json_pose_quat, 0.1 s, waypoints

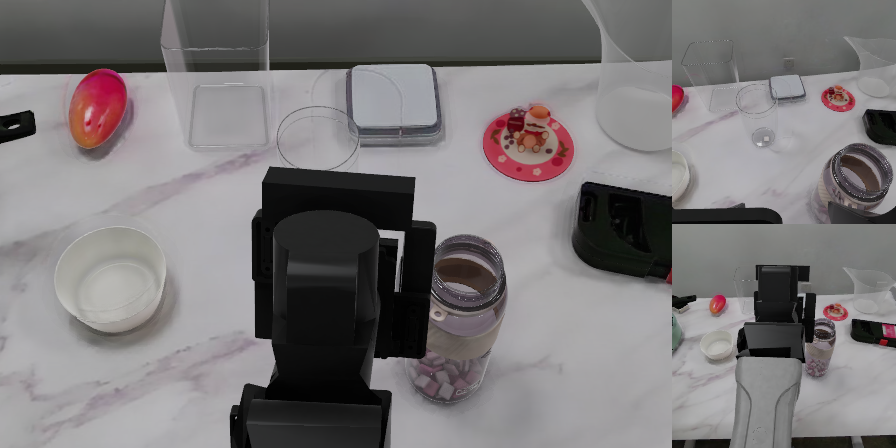R 256 -122 230, 78 -40 -47, -45 -89 3, 72. Camera -71 8 813, 55 -20 -81, -34 -94 0
{"arm": {"position": [0.256, -0.122, 0.230], "rotation": [0.128, 0.837, -0.191, 0.497], "gripper": 0.072}}

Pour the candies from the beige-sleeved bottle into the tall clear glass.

{"arm": {"position": [0.230, -0.162, 0.219], "rotation": [0.166, 0.807, -0.254, 0.507]}}
